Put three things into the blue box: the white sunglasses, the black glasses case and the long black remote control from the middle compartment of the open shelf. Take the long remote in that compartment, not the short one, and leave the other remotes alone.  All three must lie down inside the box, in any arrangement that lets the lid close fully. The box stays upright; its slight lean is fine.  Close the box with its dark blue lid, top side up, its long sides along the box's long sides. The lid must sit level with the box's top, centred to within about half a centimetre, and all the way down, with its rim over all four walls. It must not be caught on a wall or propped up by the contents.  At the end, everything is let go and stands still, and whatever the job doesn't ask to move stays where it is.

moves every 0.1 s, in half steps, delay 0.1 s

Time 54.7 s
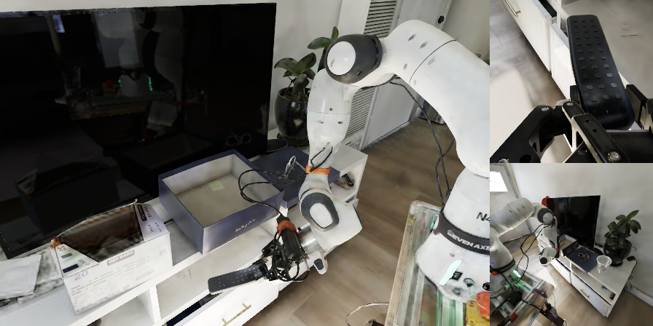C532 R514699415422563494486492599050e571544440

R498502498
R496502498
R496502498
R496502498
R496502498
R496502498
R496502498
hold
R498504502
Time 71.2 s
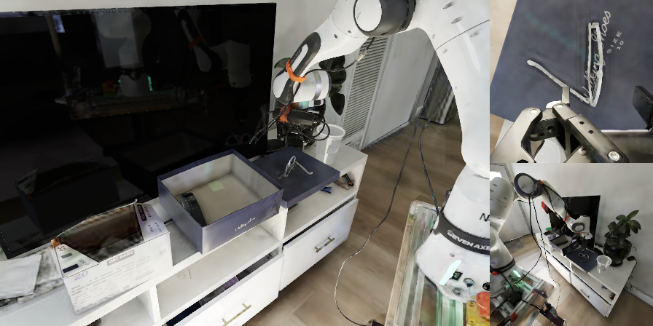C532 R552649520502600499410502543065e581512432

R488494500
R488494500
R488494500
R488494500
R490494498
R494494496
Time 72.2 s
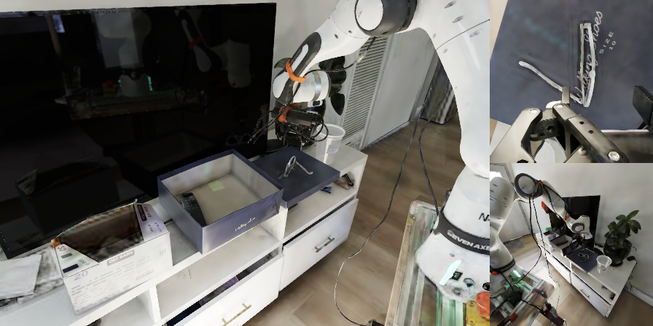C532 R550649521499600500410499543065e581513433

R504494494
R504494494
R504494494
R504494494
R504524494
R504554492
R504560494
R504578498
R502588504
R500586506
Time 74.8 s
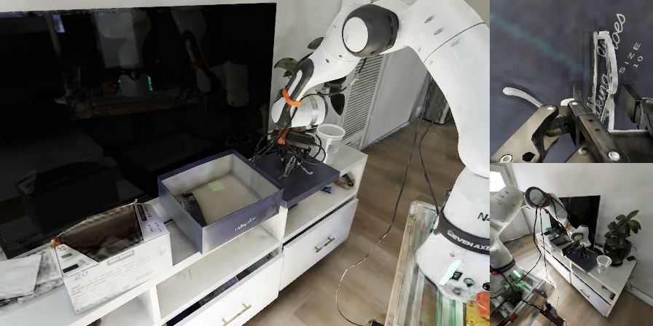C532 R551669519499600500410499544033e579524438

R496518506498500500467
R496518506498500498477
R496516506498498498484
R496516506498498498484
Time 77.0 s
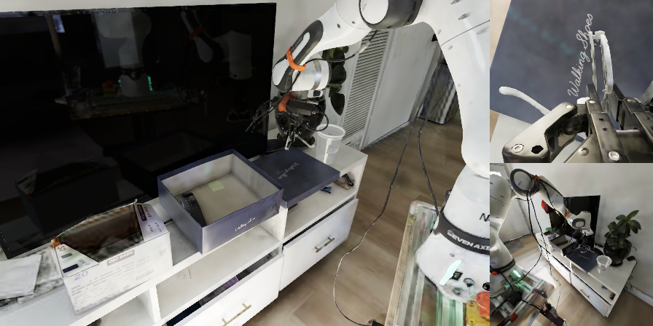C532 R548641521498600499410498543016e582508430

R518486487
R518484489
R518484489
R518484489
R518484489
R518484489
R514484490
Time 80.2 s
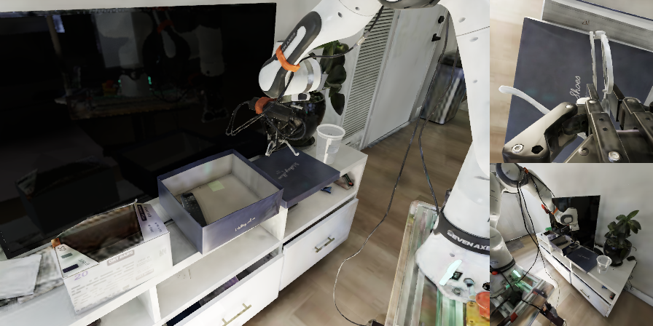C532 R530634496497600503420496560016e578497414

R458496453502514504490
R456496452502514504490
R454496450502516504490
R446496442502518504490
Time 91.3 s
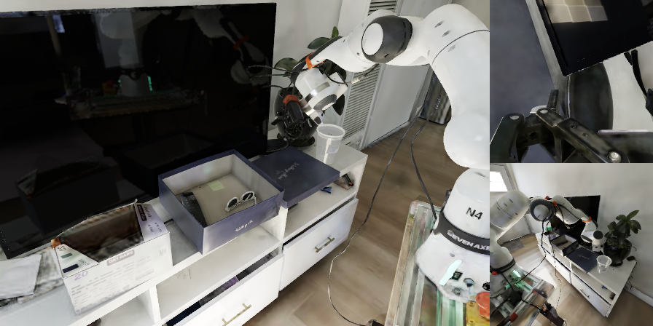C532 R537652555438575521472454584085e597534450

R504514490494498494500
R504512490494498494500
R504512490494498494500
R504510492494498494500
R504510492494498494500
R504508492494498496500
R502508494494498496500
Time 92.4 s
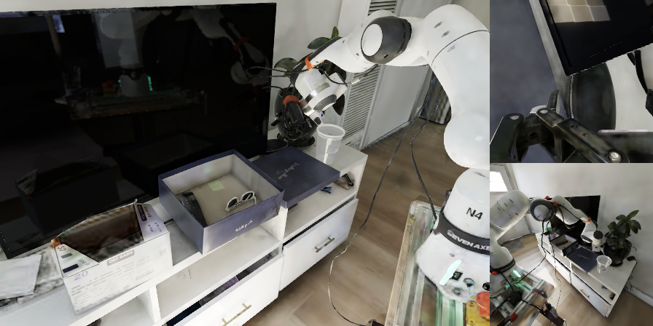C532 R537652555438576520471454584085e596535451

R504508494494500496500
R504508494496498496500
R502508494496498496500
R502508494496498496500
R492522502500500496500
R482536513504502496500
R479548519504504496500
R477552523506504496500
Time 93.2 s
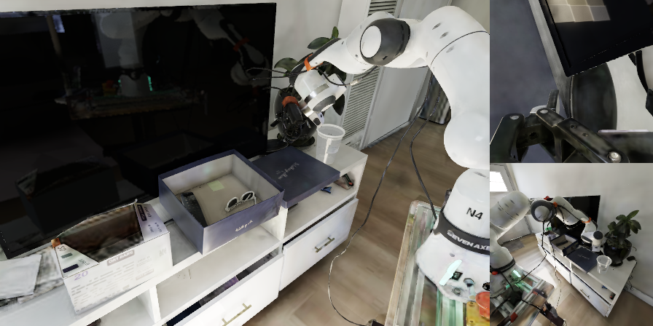C532 R535655555438576520471454584085e596537451

R481542521504504498500
R483536523504506498500
R487528522502506500500
R489524520
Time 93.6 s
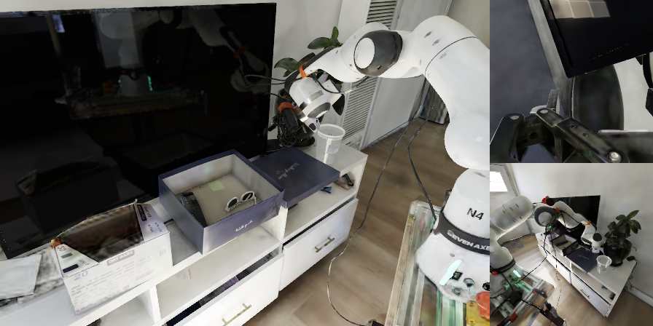C532 R533660557439576522471453583085e594543452

R491520518
R489520516
R489518514
R486520512498506498500
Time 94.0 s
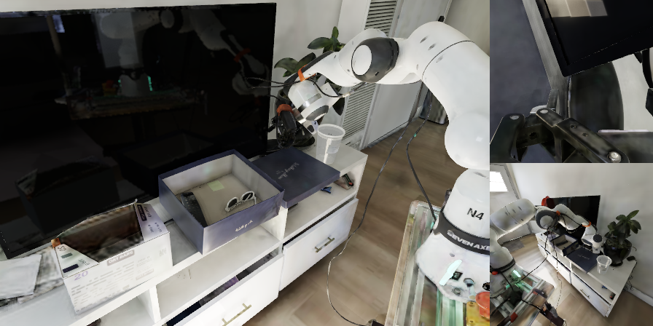C532 R532662559438575523472452583085e593547452

R488520510496504498500
R492516508
R496512506
R500510504
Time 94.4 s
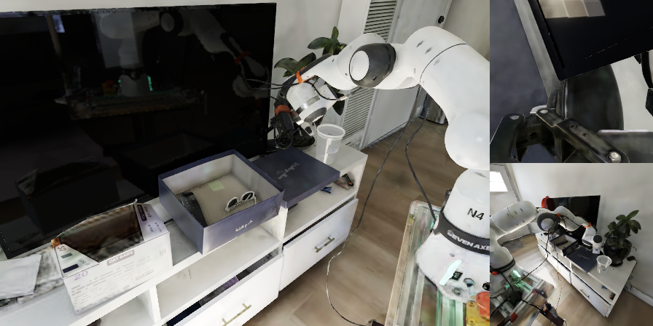C532 R530663561438575524474452584085e593550452

R500508500
R500508498
R500508496
R502506496
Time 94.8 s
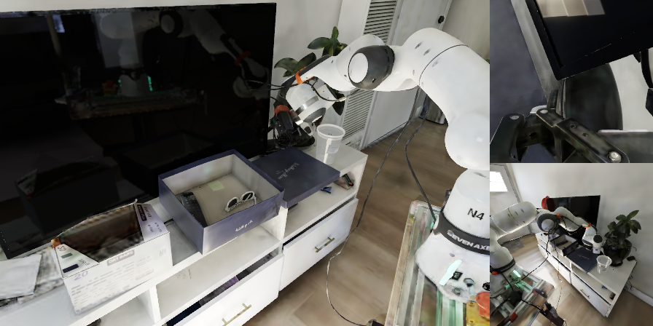C532 R530664561438575524474452584085e592551452

R502506496
R502506496
R502506496
R502506496
R502506496
R500506496
R500504496
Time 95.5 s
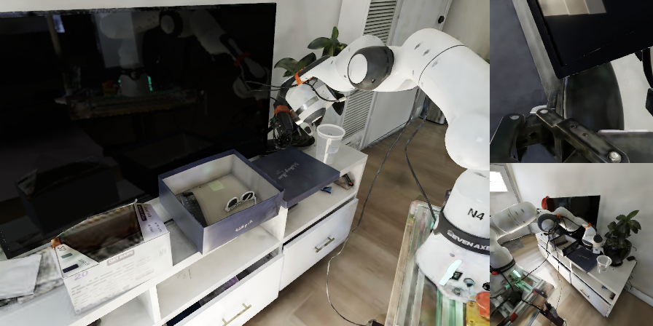C532 R531664561439576524474453584085e592551452

hold
hold
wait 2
R500500500496502498500
R500500500492502498500
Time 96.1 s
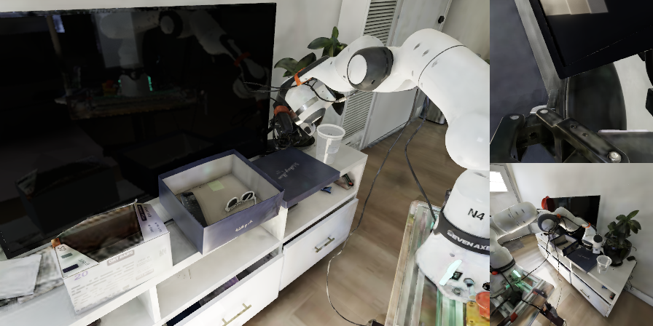C532 R531665561440576523474454585085e592552452

R498504502490504496500
R496510506490504496500
R492516508492504496500
R492520508494502498500
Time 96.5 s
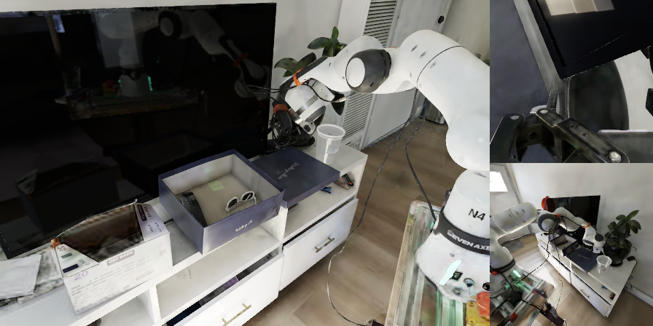C532 R531665561442579520474459587085e591553452

R490520508
R492520510
R492518512498502502500
R492516512
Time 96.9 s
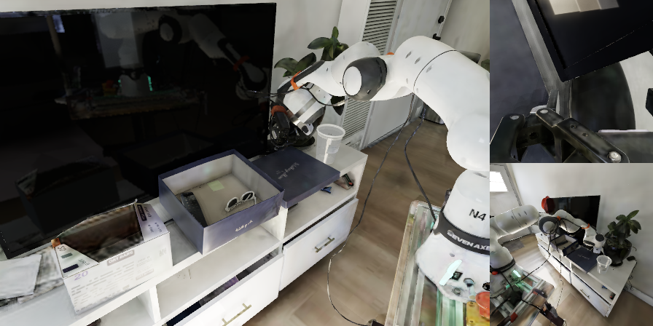C532 R529668561442579518474461588085e590557452

R492514510
R490514510
R490516508500502502500
R490520506
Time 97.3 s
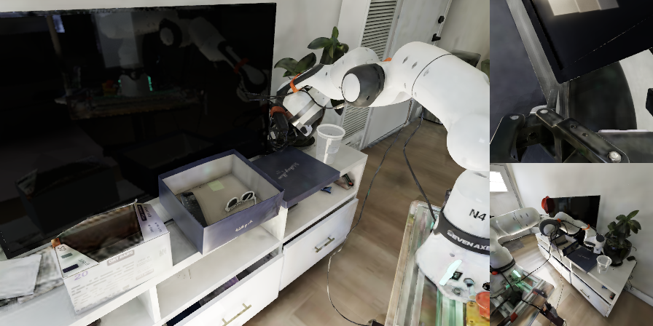C532 R528669563442579518475461589085e590561451

R494520504
R498518500
R502518498
R504516496
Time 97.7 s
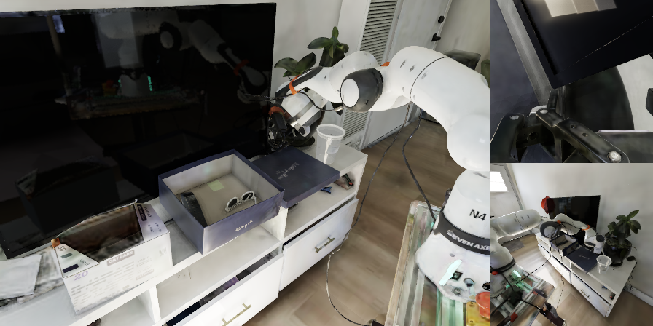C532 R527670564441579519476461589085e590564451

R504516496
R504516496
R504514496
R506514496
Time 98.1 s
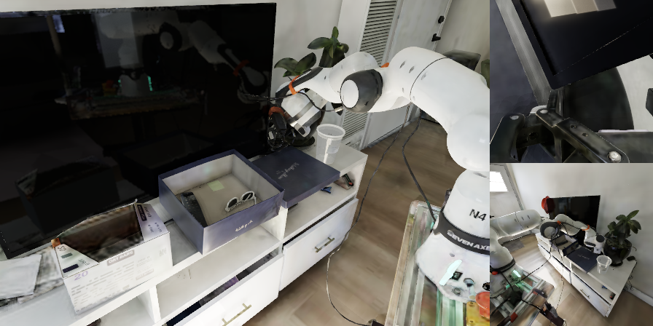C532 R527670564441578519476461589085e590564451

R506514496
R506514494
R506514494
R506514494
R506514494
R506514494
R506514496
R506514496498500500460
R506512496498500500460
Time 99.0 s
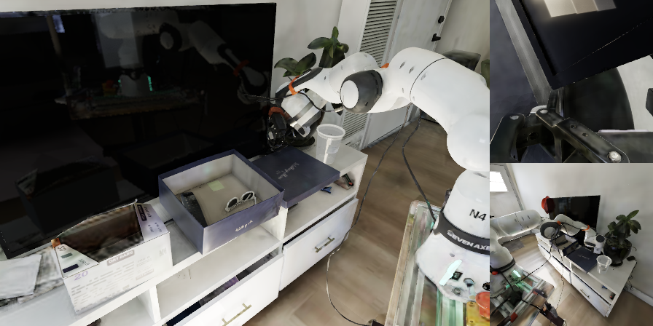C532 R527670564441578519476461589083e590565451

R506512496498500500460
R504506500500500500460
R504500500500500500460
R504500500500500500460
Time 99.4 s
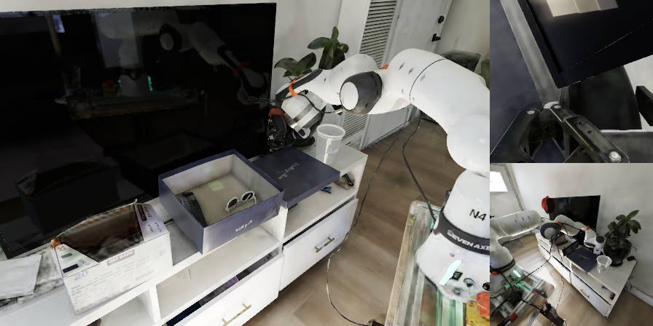C532 R527672563441579518476462589068e590565451

R504500500500500500460
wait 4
R502496506504502504490
R500494510510504506490
R501490516516506507490
R499488520520506511490
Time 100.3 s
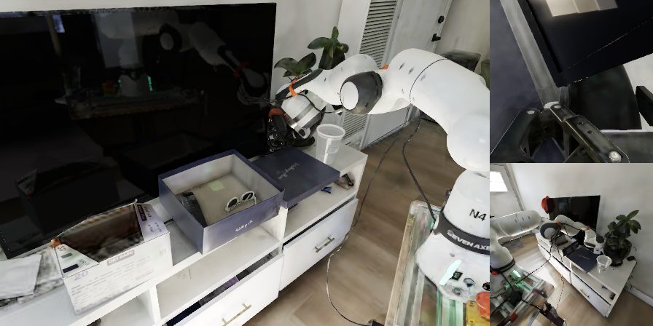C532 R527672564441578520477459588068e590565451

R499486518520508511490
R499484516518510511490
R499482514518512509490
R500480512518514507490
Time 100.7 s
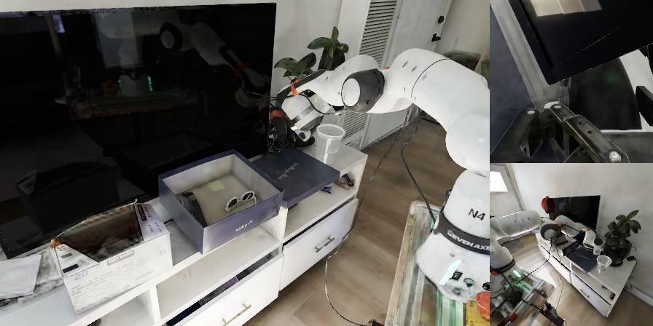C532 R527671566438573528481451585068e591565451

R502478508516516505490
R506476506514516505490
R510472504512518504490
R512470502510518504490
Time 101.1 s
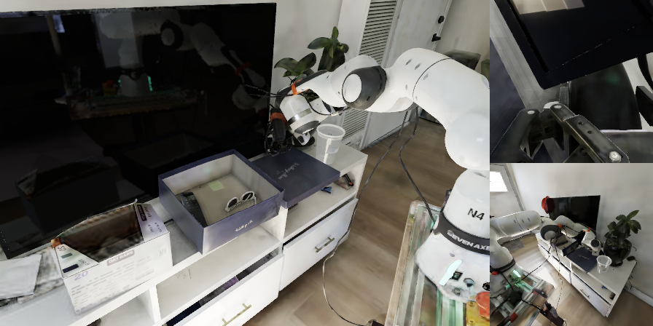C532 R527671568438569537489445583068e591564452

R514464499508520504490
R516460497506522502490
R516456495502524500490
R514452494500524500490
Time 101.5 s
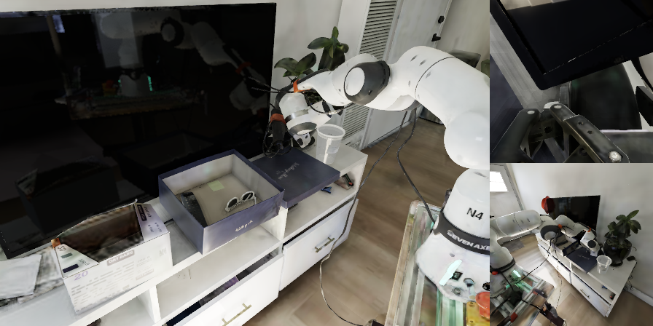C532 R528670568441567545497443582068e592562452

R514450492496522498490
R512450490494520498490
R513454486492520496490
R513456484490522496490
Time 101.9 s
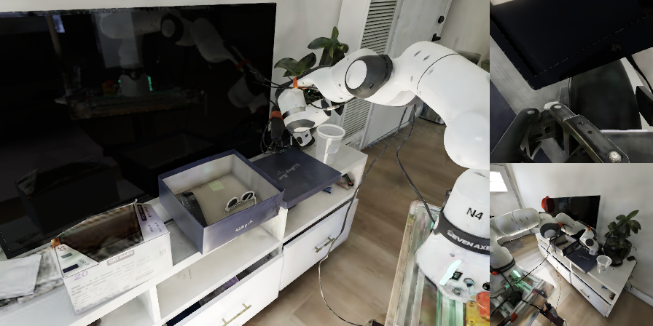C532 R530667568446568549504444583068e591559452

R511458482488522494490
R513460480488520494490
R515458479488520494490
R517458479490518492490
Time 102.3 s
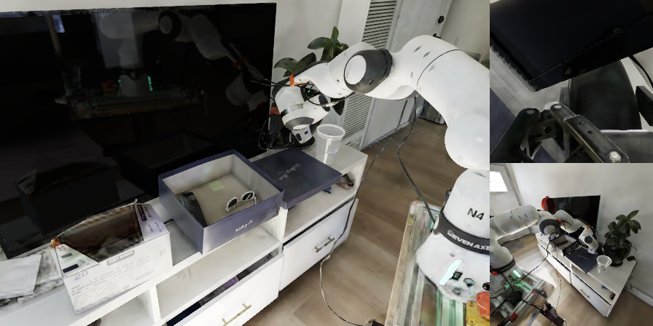C532 R531665567451571550510448585068e589554451

R517458481490518492490
R517458479490516492490
R515460479490516494490
R515462479492516494490
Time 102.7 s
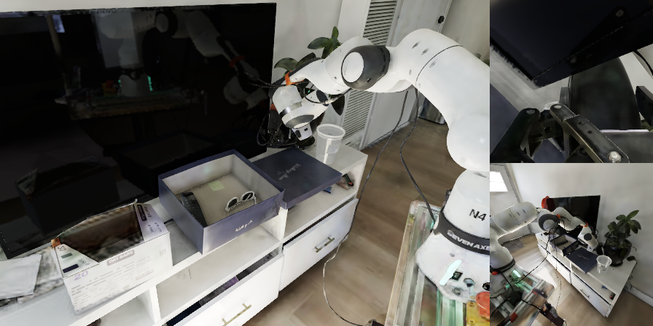C532 R534663566456575550515452586068e586550450

R515462479492518494490
R513462480492518494490
R511462480492516496490
R511462480492516496490
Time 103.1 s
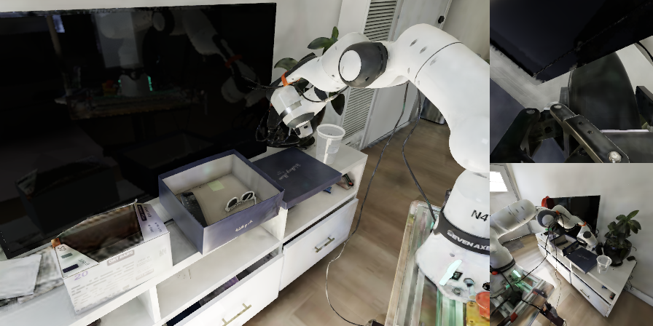C532 R535661565461578549521455587068e583547448

R511464480492516496490
R511464480492514496490
R509464478492514498490
R507464476490512498490
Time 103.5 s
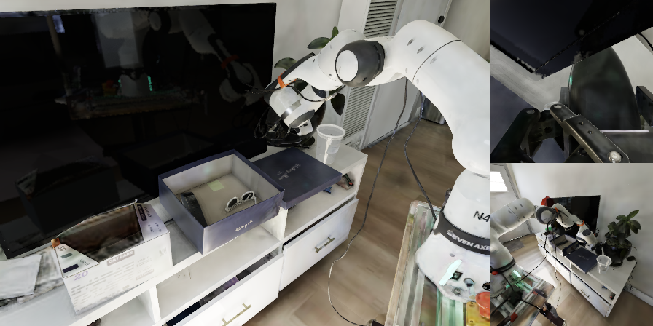C532 R538660564466580550526457587068e580544446

R507464476490512498490
R507464474490510500490
R507466472490510500490
R507466472488510500490
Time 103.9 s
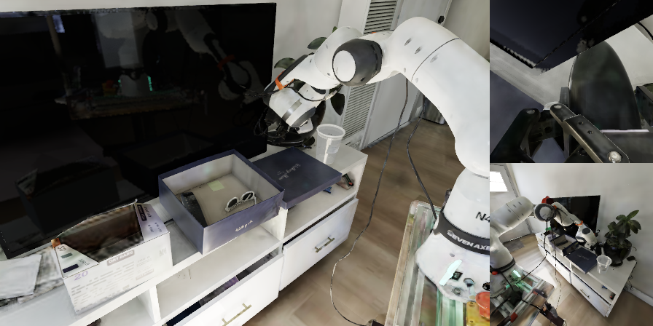C532 R540659562470582549530460587068e578542444

R509466472488510500490
R507464472488510498490
R507462470486510501490
R507462468486512501490
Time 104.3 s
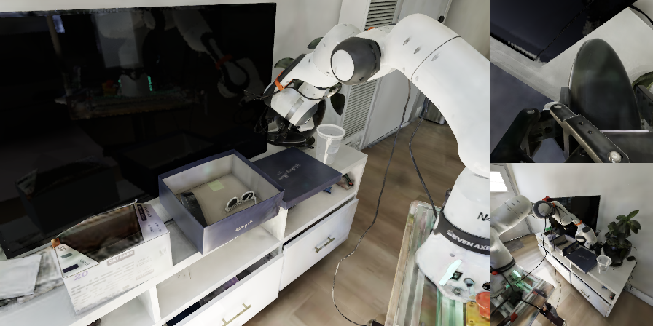C532 R542657561474585546534464587068e576539442

R509458466486510503490
R511456464486510505490
R511454462484508507490
R511452462484506509490
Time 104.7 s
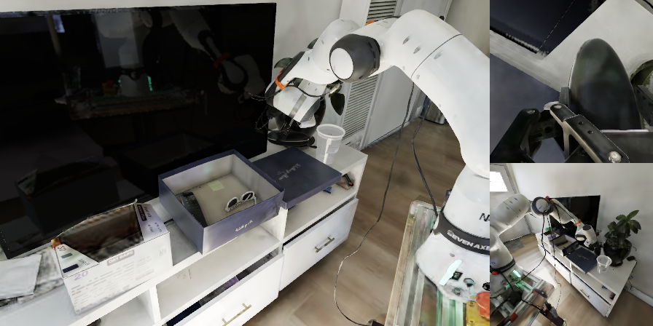C532 R545655559476588542538469587068e575536441

R511448462484502509490
R511446462486500510490
R508442458484496511490
R508440456482492511490
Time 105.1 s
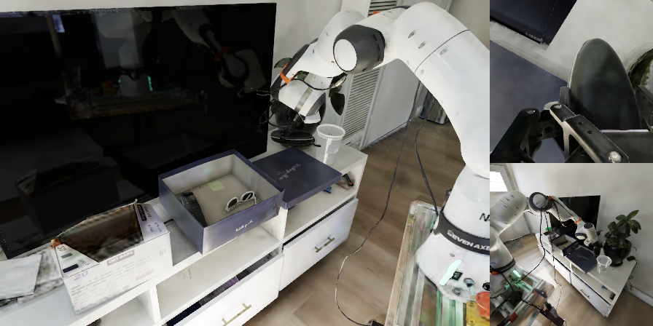C532 R548652556474589536540476588068e576530440

R504434452480488507490
R500430448478486505490
R490428442480486501490
R484426439482488499490
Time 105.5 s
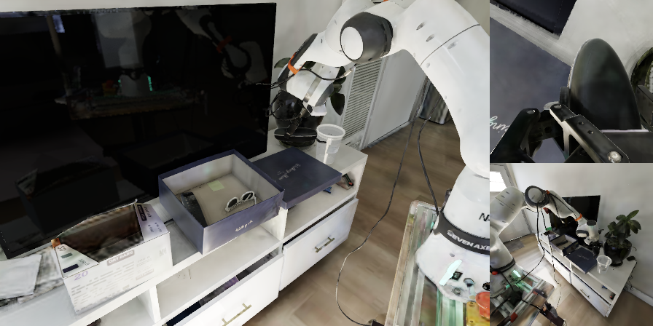C532 R551646551472592525534485593068e579524438

R475424427484492495490
R471422419486494491490
R474436433490496492490
R478452449494498498490
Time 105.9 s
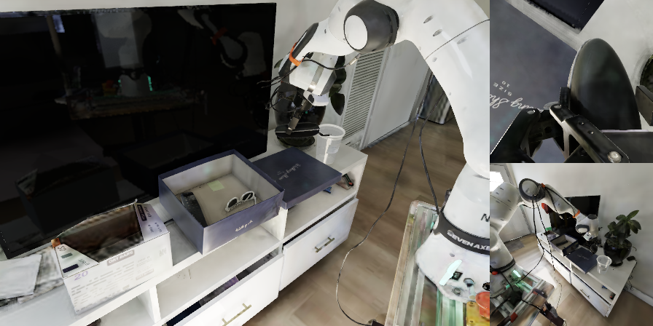C532 R549639544476596518530490595068e578518434

R487466466
R493476476
R493476482
R487474484
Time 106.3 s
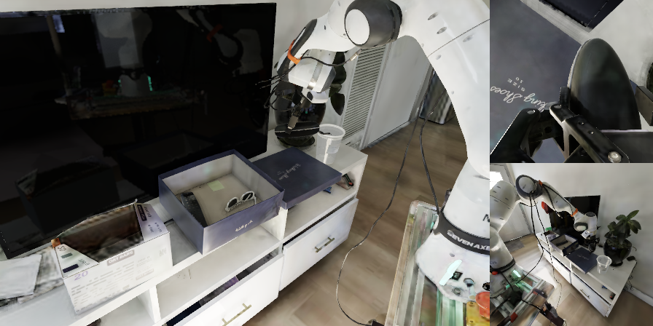C532 R550639542477596517530491595068e577515432

R484472487
R482470487
R484474487
R486478487
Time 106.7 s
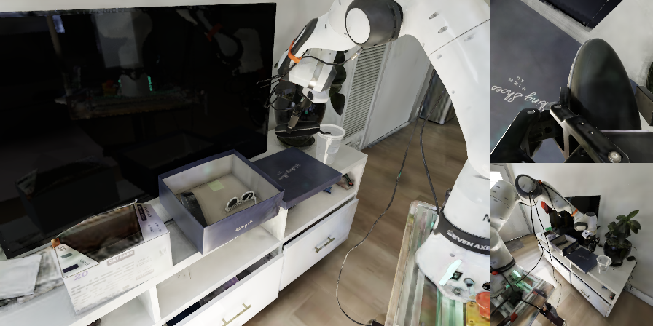C532 R549637541477596517530491595068e577515431

R488482486
R486484489
R486484489
R486482489
R486482489
R486482491
R486482491
R486482491
R486482491
R486482491
R488484490
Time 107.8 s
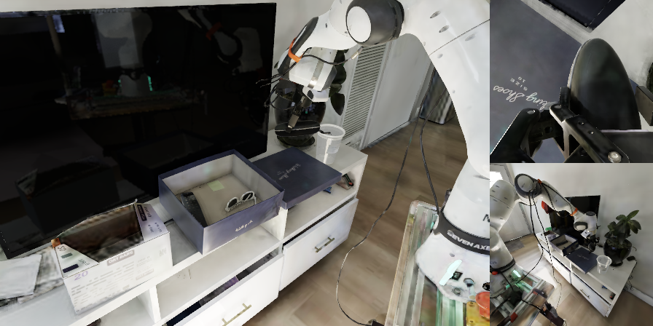C532 R549636541476596517530491595068e577514431

R492490492
R496496494
hold
hold
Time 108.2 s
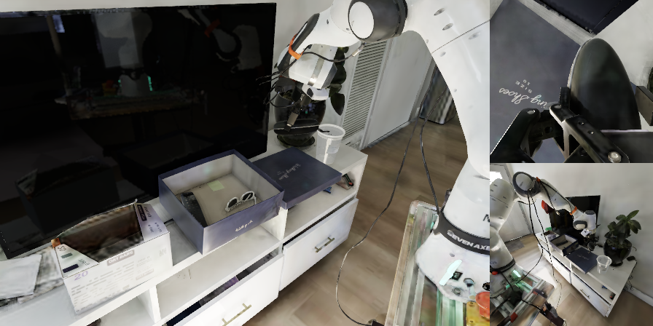C532 R548635540475596516530492595067e578512430

hold
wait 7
R485490479502494502490
R470480455504488506490
R462472437504484508490
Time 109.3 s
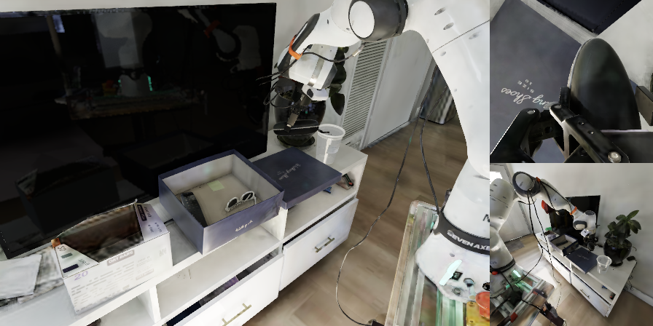C532 R546635538474595515528492596067e578511429

R457464421506480510490
R457460413508480512490
R459460415508482512490
R457464413508484512490
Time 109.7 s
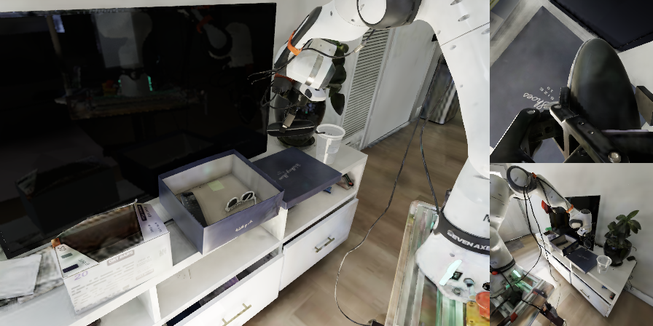C532 R539631528469594514518491598067e580505425

R457466413508484512490
R459470421506486510490
R455474424506486510490
R449478426506486510490
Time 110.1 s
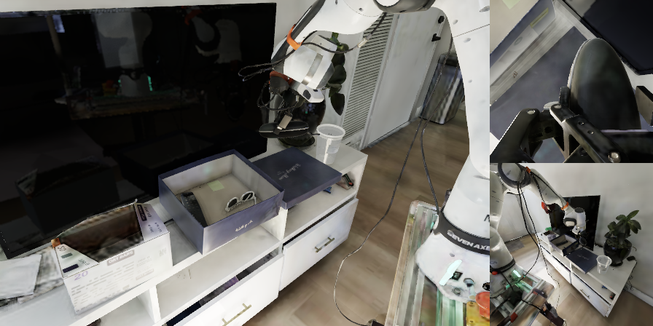C532 R531627516463592513510490599067e582499419

R452482434508488510490
R446486436508488510490
R442490438506488510490
R444492442506490508490
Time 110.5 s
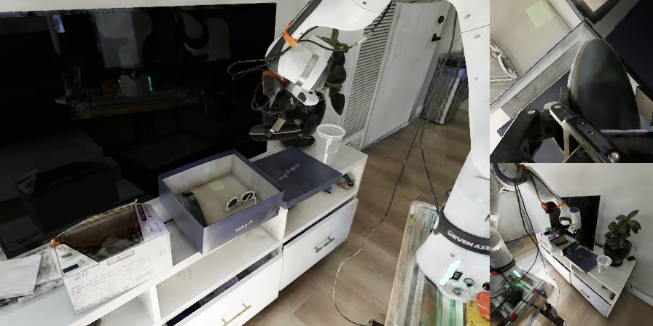C532 R521625506458590511502488599067e582496415

R442494444506490508490
R438494444506490508490
R440496448506492508490
R440496448506492510490
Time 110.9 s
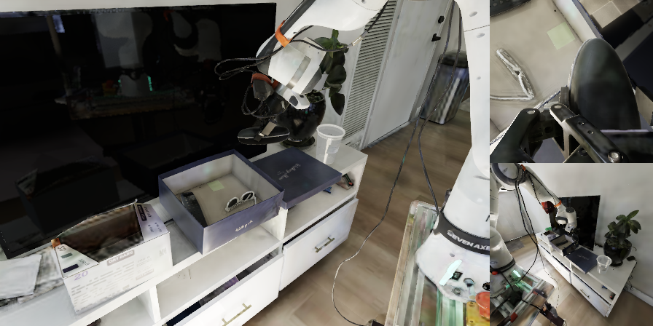C532 R510624497454588509495487599067e581495413

R438496446506490510490
R442496448506490508490
R440496448506492508490
R438496448508492508490
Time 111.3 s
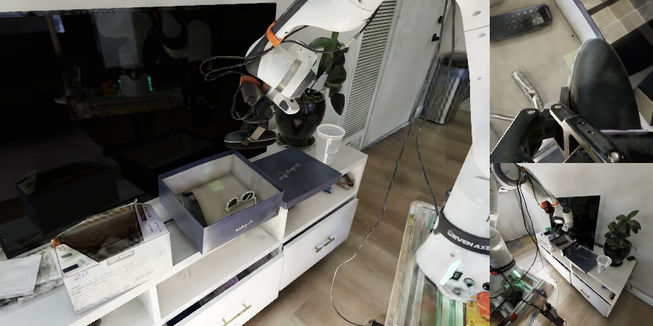C532 R499623488450586507488485598067e580495411

R440498450506492508490
R438500450506492508490
R436502452506492508490
R441504460506492508490
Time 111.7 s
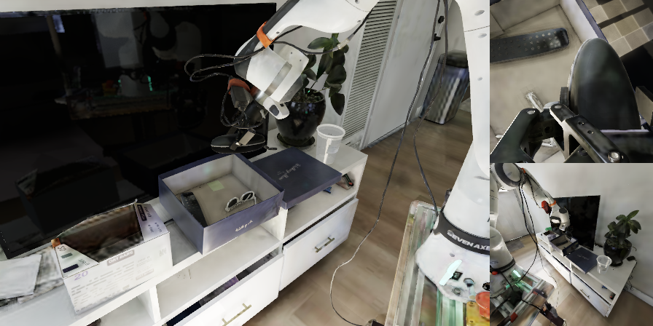C532 R489622478446584505482483597067e578495409

R441520468506494508490
R443536476506494506490
R458568494504498504490
R468594509
